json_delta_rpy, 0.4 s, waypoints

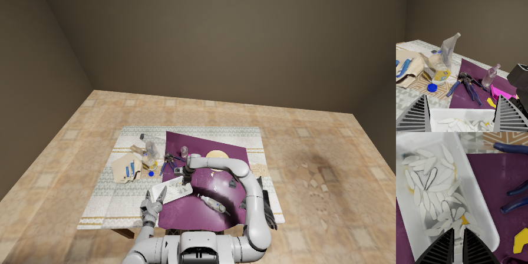R 463 95 38, 0 21 -98, 100 0 0, 17. L 357 260 183, 93 0 -36, 13 -94 32, 119. Camera -61 26 1289, 64 -3 -77, -1 -100 3

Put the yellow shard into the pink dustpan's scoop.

{"right": {"position": {"x": 1.3, "y": -0.3, "z": -1.1}, "rotation": {"roll": 0.0, "pitch": -0.3, "yaw": 0.2}, "grip": 0.15}}
